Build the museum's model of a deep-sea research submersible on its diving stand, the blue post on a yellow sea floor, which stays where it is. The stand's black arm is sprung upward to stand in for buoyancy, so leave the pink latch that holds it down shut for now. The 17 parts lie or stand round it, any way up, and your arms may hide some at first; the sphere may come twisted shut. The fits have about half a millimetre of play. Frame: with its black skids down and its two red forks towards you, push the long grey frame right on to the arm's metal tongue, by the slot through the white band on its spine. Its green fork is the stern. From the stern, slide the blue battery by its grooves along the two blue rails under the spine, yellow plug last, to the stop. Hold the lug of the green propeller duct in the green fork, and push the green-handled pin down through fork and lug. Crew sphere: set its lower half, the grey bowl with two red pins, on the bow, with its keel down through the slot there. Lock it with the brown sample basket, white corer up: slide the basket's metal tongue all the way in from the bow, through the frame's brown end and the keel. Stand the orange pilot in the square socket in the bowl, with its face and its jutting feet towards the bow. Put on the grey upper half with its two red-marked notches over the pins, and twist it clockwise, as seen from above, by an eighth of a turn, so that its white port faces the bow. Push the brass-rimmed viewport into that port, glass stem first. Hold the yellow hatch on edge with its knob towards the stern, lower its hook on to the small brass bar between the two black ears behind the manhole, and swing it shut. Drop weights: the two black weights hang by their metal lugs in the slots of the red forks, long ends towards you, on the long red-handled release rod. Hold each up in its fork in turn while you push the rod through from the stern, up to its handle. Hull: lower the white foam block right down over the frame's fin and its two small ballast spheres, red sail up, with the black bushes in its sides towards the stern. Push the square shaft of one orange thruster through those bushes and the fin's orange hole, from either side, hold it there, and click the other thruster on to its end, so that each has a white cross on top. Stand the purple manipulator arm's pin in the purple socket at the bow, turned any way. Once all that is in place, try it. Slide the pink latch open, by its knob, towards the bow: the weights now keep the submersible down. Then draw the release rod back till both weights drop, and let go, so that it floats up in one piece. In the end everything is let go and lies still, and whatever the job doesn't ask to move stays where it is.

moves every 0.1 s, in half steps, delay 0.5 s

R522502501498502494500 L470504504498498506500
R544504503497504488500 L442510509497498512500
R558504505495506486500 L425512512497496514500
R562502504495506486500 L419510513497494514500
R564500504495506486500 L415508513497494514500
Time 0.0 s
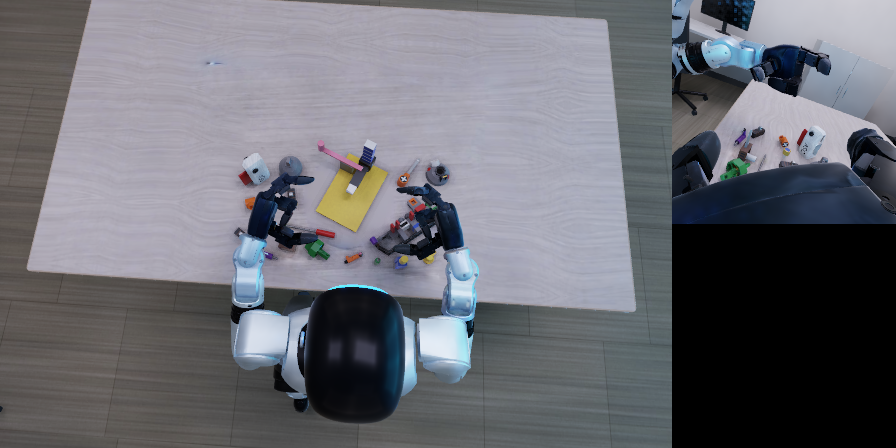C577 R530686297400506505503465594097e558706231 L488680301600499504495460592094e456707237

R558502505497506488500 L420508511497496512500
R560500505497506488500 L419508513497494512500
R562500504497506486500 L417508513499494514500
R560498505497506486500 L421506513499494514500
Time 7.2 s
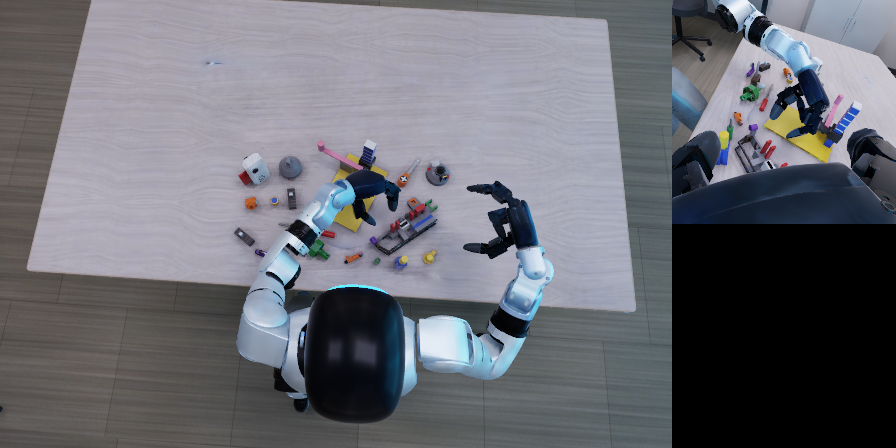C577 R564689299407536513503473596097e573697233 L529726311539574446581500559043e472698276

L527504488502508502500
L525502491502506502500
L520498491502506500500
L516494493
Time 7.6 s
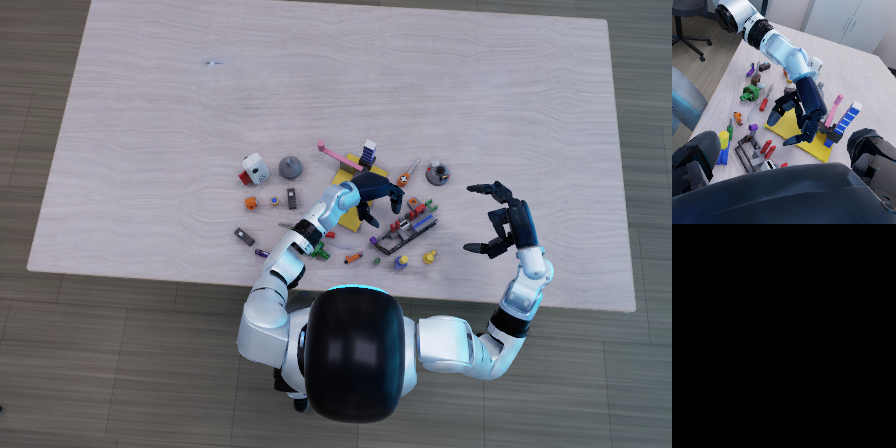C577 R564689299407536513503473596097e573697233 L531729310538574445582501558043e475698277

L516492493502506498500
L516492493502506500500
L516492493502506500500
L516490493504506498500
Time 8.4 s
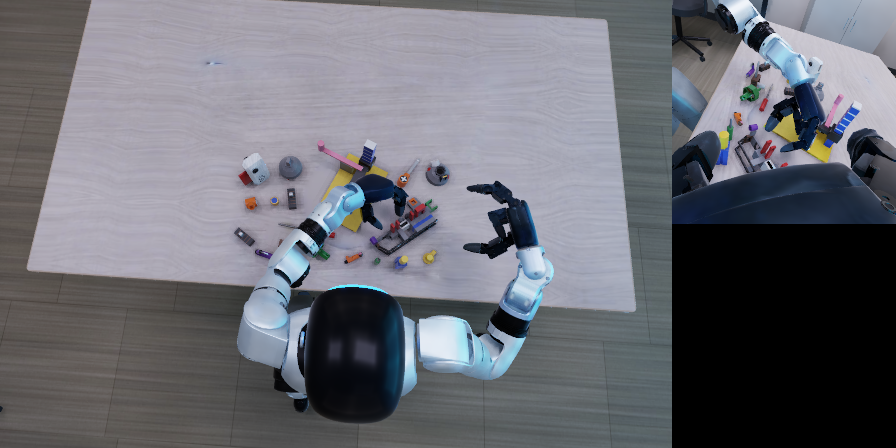C577 R564689299407536513503473596097e573697233 L533730310536575444582503557043e477697277

L516490493504504498500
L516490495504504498500
L516490493504504498500
L516492493
L516492493
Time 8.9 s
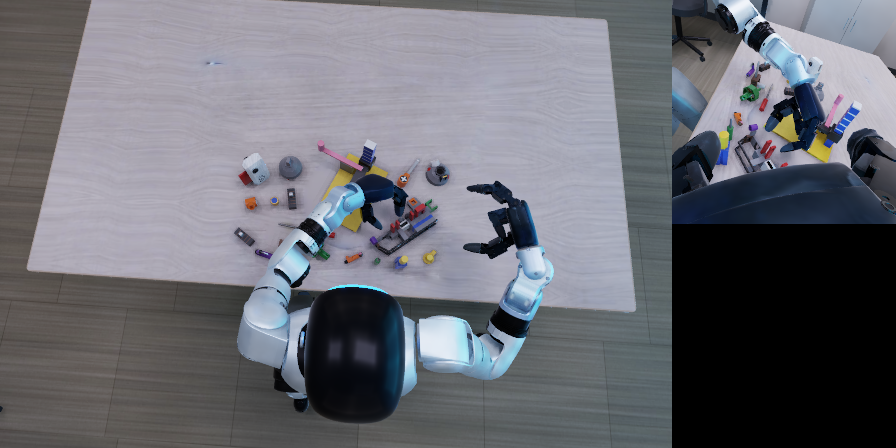C577 R564689299407536513503473596097e573697233 L533731309536575444582503557043e477697277

L514492493502506500500
L514492493502506500500
L514492493502506500500
L514492493502506498500
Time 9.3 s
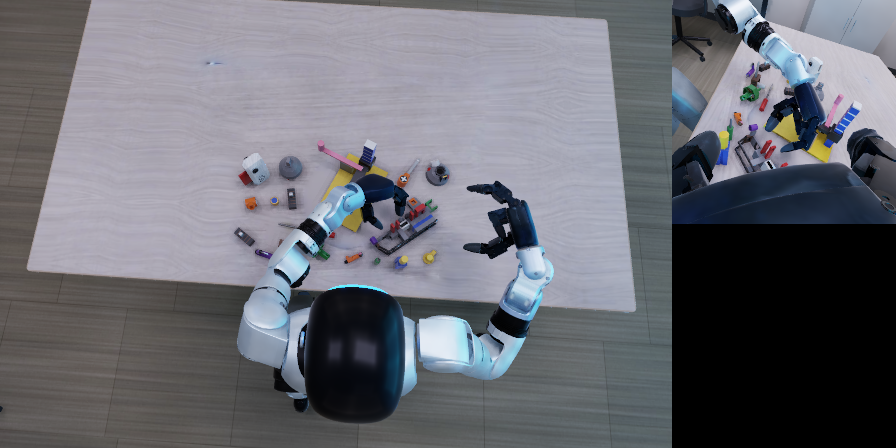C577 R564689299407536513503473596097e573697233 L533730309536575445582502557043e477697277

L516492493502506498500
L516492493502506498500
L514492495
L516490495502506498500
L516490495502506500500
L516492493
L516492493
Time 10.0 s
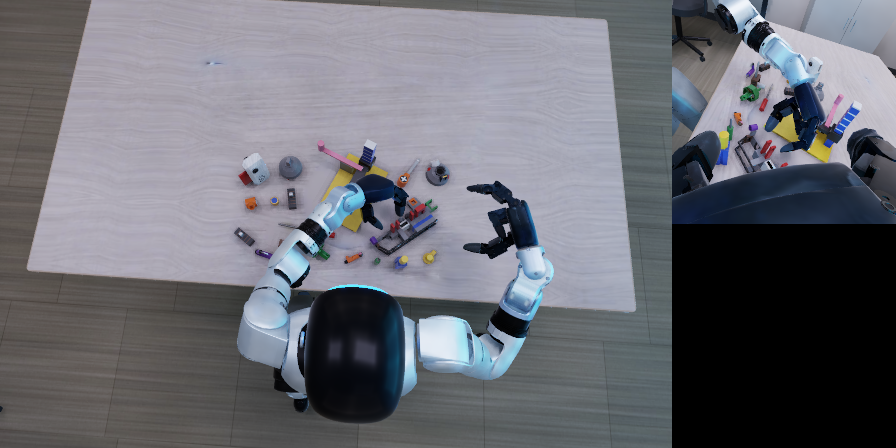C577 R564689299407536513503473596097e573697233 L533731309536575444582503557043e477697277

L516492491
L516492491502506498500
L523494485504506498500
L531498478504508496500
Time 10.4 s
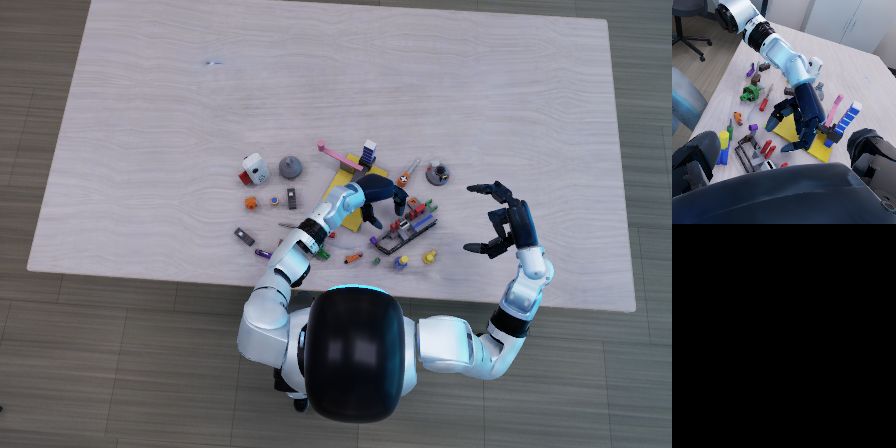C577 R564689299407536513503473596097e573697233 L533731310536575444582503557043e477697277

L535500478504508496500
L527498482502508498500
L521502485502506500500
L521502485504506500500
L523504483502506498500
